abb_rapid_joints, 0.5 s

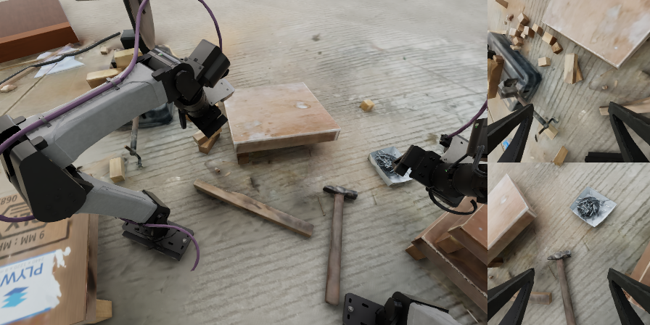R joints 5 66 61 -50 -6 19, 297 -266 235, 56 15 -81, -13 -96 -26, 90. L joints -19 70 70 -64 -22 10, 281 278 253, 50 22 -84, -31 -86 -41, 90. Camera -118 7 701, 53 20 -82, 36 -93 1
T_ROB_R: MoveAbsJ [5.2,65.9,60.9,-49.9,-5.7,19.3], vmax, fine, tool0;
T_ROB_R: g_MoveTo 89.6;
T_ROB_L: MoveAbsJ [-19.1,70.2,70.2,-64.3,-22.0,10.4], vmax, fine, tool0;
T_ROB_L: g_MoveTo 89.6;

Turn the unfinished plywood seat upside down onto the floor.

T_ROB_R: MoveAbsJ [15.9,67.4,45.3,-16.3,-3.8,43.5], vmax, fine, tool0;
T_ROB_L: MoveAbsJ [-40.0,76.1,57.9,-50.3,-46.6,7.4], vmax, fine, tool0;
